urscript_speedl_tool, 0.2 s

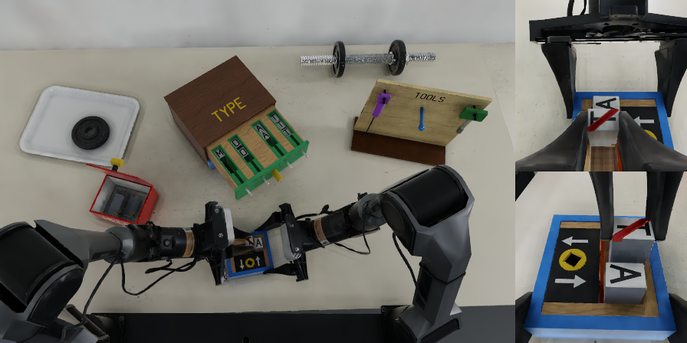R 23 845 164, -81 57 -16, -20 0 98, 88. L -23 801 172, 77 62 14, 18 0 -98, 22. Camera 865, 0 92 38, 100 -1 0

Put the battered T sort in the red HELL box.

speedl(in_tool([0.000, 0.000, 0.000, 0.00, 0.00, 0.00]), a=5) # right
rq_move(70) # right
speedl(in_tool([0.028, 0.000, -0.023, -0.02, -0.01, 0.00]), a=5) # left
rq_move(214) # left
